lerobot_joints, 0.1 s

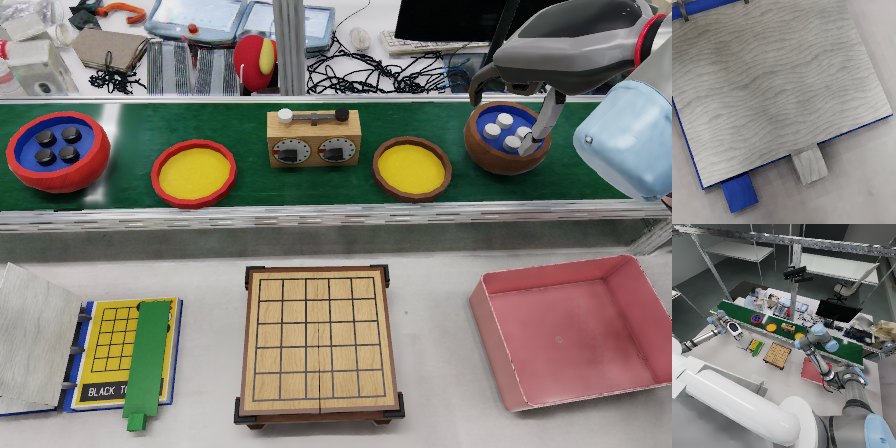R joints 67 -43 116 -256 -108 -105, 625 -317 190, -10 24 -97, 91 41 0, 91, tips -30 78 210, -26 184 209, -24 122 123, -45 121 109, -64 116 91. L joints -71 -91 -94 -96 153 43, 364 442 22, -63 -8 -77, -14 -97 21, 33, tips 40 105 197, 36 153 198, 26 121 120, 47 120 105, 66 113 87. Camera 194 -24 623, 52 -8 -85, -7 -100 5
{"right_j1.pos": 67.2, "right_j2.pos": -43.2, "right_j3.pos": 115.6, "right_j4.pos": -255.6, "right_j5.pos": -107.5, "right_j6.pos": -105.4, "right_grip.pos": 95, "right_thumb_x.pos": -29.7, "right_thumb_y.pos": 77.8, "right_thumb_z.pos": 209.6, "right_index_x.pos": -25.6, "right_index_y.pos": 184.1, "right_index_z.pos": 208.6, "right_middle_x.pos": -24.3, "right_middle_y.pos": 121.8, "right_middle_z.pos": 123.2, "right_ring_x.pos": -45.5, "right_ring_y.pos": 121.2, "right_ring_z.pos": 108.8, "right_little_x.pos": -64.0, "right_little_y.pos": 115.6, "right_little_z.pos": 91.0, "left_j1.pos": -71.0, "left_j2.pos": -91.5, "left_j3.pos": -93.6, "left_j4.pos": -96.3, "left_j5.pos": 153.4, "left_j6.pos": 43.3, "left_grip.pos": 34, "left_thumb_x.pos": 39.8, "left_thumb_y.pos": 104.9, "left_thumb_z.pos": 196.9, "left_index_x.pos": 36.1, "left_index_y.pos": 153.0, "left_index_z.pos": 198.1, "left_middle_x.pos": 26.2, "left_middle_y.pos": 121.1, "left_middle_z.pos": 119.6, "left_ring_x.pos": 47.3, "left_ring_y.pos": 119.6, "left_ring_z.pos": 105.0, "left_little_x.pos": 65.7, "left_little_y.pos": 113.2, "left_little_z.pos": 87.3}

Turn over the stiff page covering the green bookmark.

{"right_j1.pos": 67.2, "right_j2.pos": -43.2, "right_j3.pos": 115.6, "right_j4.pos": -255.6, "right_j5.pos": -107.5, "right_j6.pos": -105.4, "right_grip.pos": 100, "right_thumb_x.pos": -29.8, "right_thumb_y.pos": 78.0, "right_thumb_z.pos": 209.5, "right_index_x.pos": -25.9, "right_index_y.pos": 183.2, "right_index_z.pos": 208.6, "right_middle_x.pos": -24.2, "right_middle_y.pos": 121.8, "right_middle_z.pos": 123.1, "right_ring_x.pos": -45.5, "right_ring_y.pos": 121.2, "right_ring_z.pos": 108.8, "right_little_x.pos": -64.0, "right_little_y.pos": 115.6, "right_little_z.pos": 91.0, "left_j1.pos": -72.5, "left_j2.pos": -91.9, "left_j3.pos": -81.2, "left_j4.pos": -112.6, "left_j5.pos": 150.4, "left_j6.pos": 40.3, "left_grip.pos": 38, "left_thumb_x.pos": 39.8, "left_thumb_y.pos": 104.9, "left_thumb_z.pos": 196.9, "left_index_x.pos": 36.1, "left_index_y.pos": 153.1, "left_index_z.pos": 198.1, "left_middle_x.pos": 26.2, "left_middle_y.pos": 121.1, "left_middle_z.pos": 119.5, "left_ring_x.pos": 47.3, "left_ring_y.pos": 119.6, "left_ring_z.pos": 105.0, "left_little_x.pos": 65.7, "left_little_y.pos": 113.3, "left_little_z.pos": 87.2}
